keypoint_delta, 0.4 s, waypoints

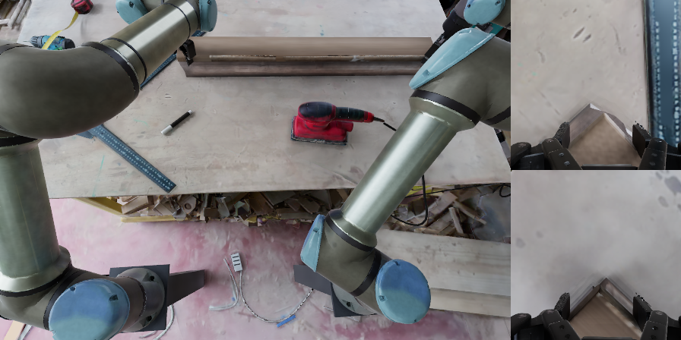R 654 683 707, 1 100 -1, -72 0 -70, 70. L -239 680 683, -1 100 0, -75 -1 66, 69. Camera 758, 2 94 35, 100 -2 0

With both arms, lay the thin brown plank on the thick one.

R494503506495500497502500503 L502502503499501504505501497
